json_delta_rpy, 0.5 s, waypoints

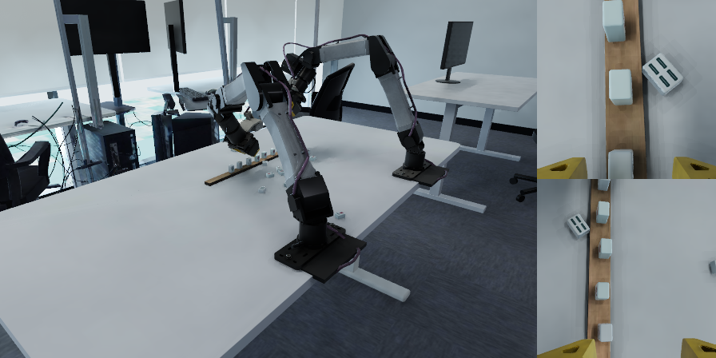R 450 -141 166, 20 62 -76, 96 3 28, 38. L 444 46 59, 3 -62 -79, -100 0 -3, 37. Camera -396 932 476, 60 -70 -39, -76 -65 0

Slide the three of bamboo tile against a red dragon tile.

{"right": {"position": {"x": 0.1, "y": -0.1, "z": -0.2}, "grip": 0.41}, "left": {"position": {"x": 4.8, "y": 1.2, "z": -26.1}, "rotation": {"roll": 2.0, "pitch": 1.8, "yaw": 1.3}, "grip": 0.40}}
